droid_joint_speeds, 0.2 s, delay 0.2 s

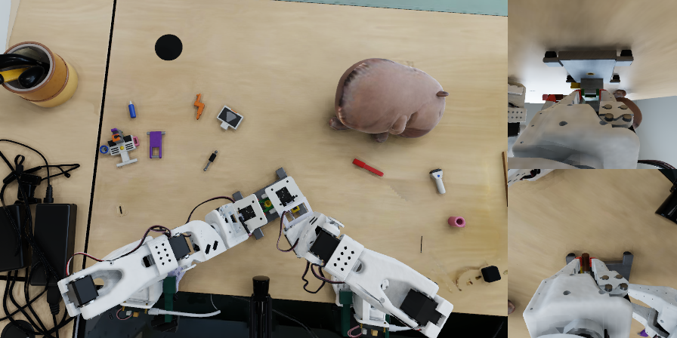R joints -65 -34 36 76 64, 73 -56 52, 7 9 -99, -53 84 4, 9. L joints 59 -50 80 4 94, 105 15 48, 39 -72 -57, 87 49 -1, 21. Camera 101 17 669, 12 1 -99, 7 -100 0

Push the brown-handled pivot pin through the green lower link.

[0.10, 0.24, -0.24, -0.03, 0.12, 0.95, 0.00, 0.07, -0.03, -0.04, 0.00, 0.69]
